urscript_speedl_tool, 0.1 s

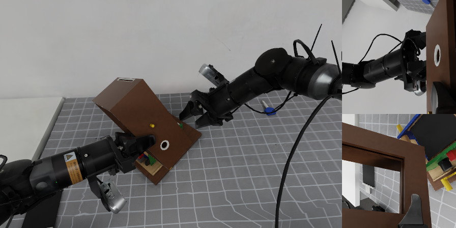R 41 384 316, -71 70 3, 70 70 10, 53. L -57 327 219, 82 22 53, -57 48 67, 6. Camera 597, -2 75 66, 100 3 0

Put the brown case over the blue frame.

speedl(in_tool([-0.006, -0.022, 0.020, 0.25, -0.04, 0.27]), a=5) # right
rq_move(118) # right
speedl(in_tool([0.004, 0.001, 0.003, 0.00, -0.02, -0.01]), a=5) # left
rq_move(255) # left
